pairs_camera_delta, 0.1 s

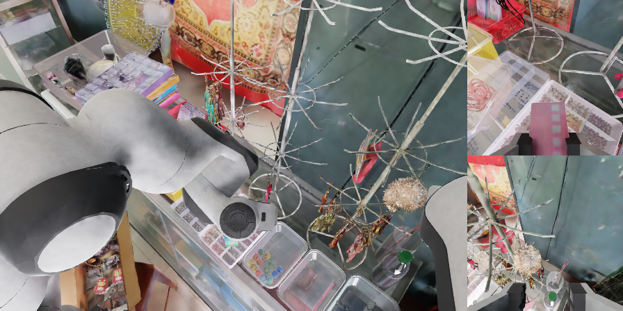R 377 74 471, 14 -1 99, 98 16 -14, 34. L 14 154 867, 2 11 99, 100 7 -3, 23. Camera 888, 0 -62 -78

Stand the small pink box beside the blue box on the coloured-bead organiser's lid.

R: position x=+0 y=-1 z=+0 rotation rx=+0.0 ry=-0.2 rz=+0.8 grip=+1 | L: position x=+9 y=+6 z=+19 rotation rx=+0.4 ry=+0.4 rz=-0.7 grip=-3
